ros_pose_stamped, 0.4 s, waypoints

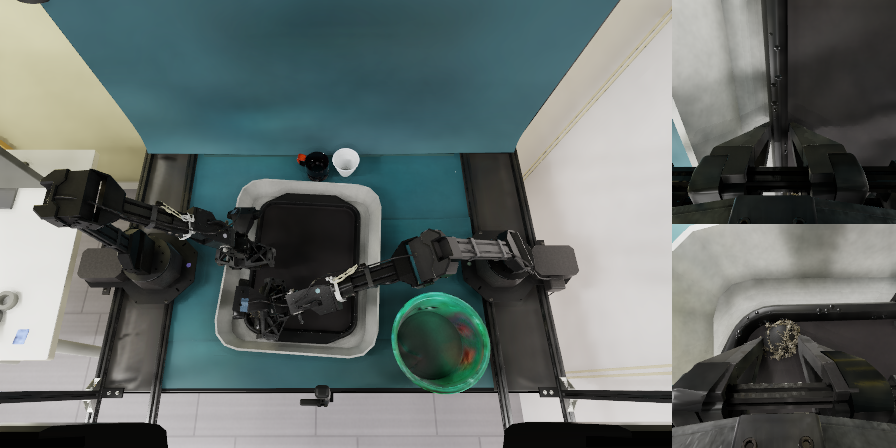R -123 186 23, 4 56 -83, 100 -7 0, 30. L 7 210 21, -1 -12 -99, -5 -99 12, 16. Camera -310 -18 1065, 39 0 -92, 0 -100 0
right_pose: {position: {x: -0.1226, y: 0.1856, z: 0.0229}, orientation: {x: -0.700, y: -0.651, z: -0.215, w: 0.198}}
right_gripper: {position: 0.0302}
left_pose: {position: {x: 0.0073, y: 0.2099, z: 0.0211}, orientation: {x: 0.998, y: -0.027, z: -0.002, w: 0.060}}
left_gripper: {position: 0.0158}

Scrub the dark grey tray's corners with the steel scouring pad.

right_pose: {position: {x: -0.0749, y: 0.1167, z: 0.0259}, orientation: {x: -0.707, y: -0.645, z: -0.213, w: 0.196}}
right_gripper: {position: 0.0000}
left_pose: {position: {x: 0.0071, y: 0.2111, z: 0.0191}, orientation: {x: 0.998, y: -0.025, z: -0.003, w: 0.059}}
left_gripper: {position: 0.0000}
